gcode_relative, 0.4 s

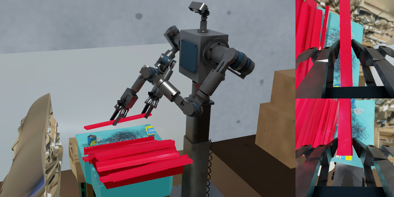R 385 26 138, 58 16 -80, 13 -99 -10, 41. L 585 58 142, 48 -25 -84, 13 -93 35, 33. Camera 982 1739 908, -32 -88 -34, -94 34 0

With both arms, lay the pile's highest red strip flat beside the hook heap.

T1 G91 G1 X1.4 Y-15.0 Z-11.1 A-1.4 B-0.3 C-1.6 S30.5
T2 G91 G1 X2.1 Y-20.3 Z-11.6 A-1.3 B-0.5 C-1.4 S22.9
